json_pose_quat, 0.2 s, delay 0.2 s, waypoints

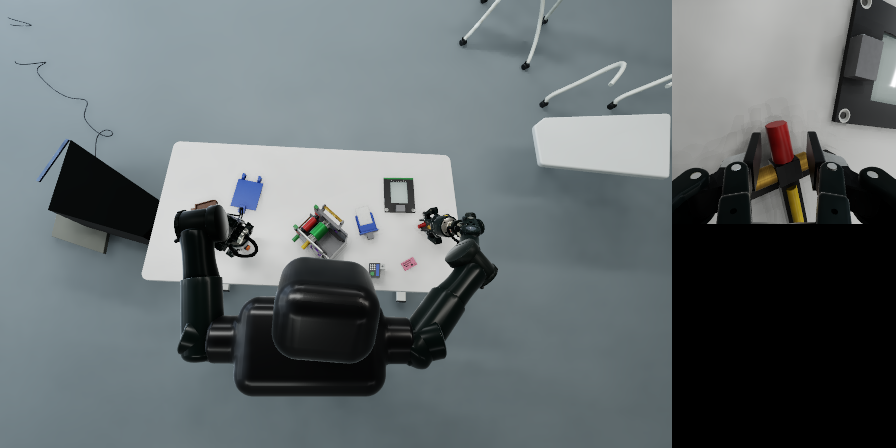R 427 -392 34, 32 30 -90, 91 17 39, 37. L 335 307 29, 9 15 -98, 87 -50 0, 37. Camera 10 -45 1283, 31 0 -95, 2 -100 1
{"right": {"position": [0.427, -0.392, 0.034], "rotation": [0.033, 0.604, 0.763, 0.226], "gripper": 0.037}, "left": {"position": [0.335, 0.307, 0.029], "rotation": [0.044, -0.862, -0.499, -0.075], "gripper": 0.037}}

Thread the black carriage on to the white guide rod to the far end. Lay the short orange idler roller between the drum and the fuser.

{"right": {"position": [0.428, -0.390, 0.023], "rotation": [0.032, 0.604, 0.764, 0.225], "gripper": 0.032}, "left": {"position": [0.335, 0.308, 0.018], "rotation": [0.046, -0.859, -0.504, -0.076], "gripper": 0.033}}
